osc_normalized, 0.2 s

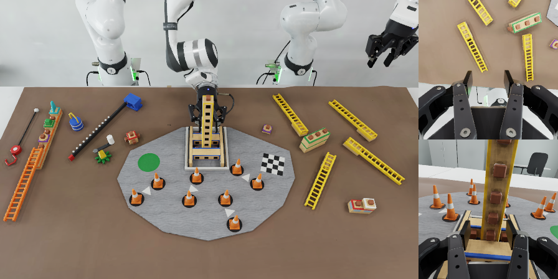R 418 -6 74, 99 1 -15, 2 -100 9, 54. L 353 504 316, 0 0 -100, 7 -100 0, 50. Camera 1055 -45 890, -59 4 -81, 3 100 3

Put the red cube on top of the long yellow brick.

[-0.143, -0.136, 0.074, -0.250, 0.124, 0.001, -0.99, 0.000, 0.000, 0.000, 0.000, 0.000, 0.000, -0.13]
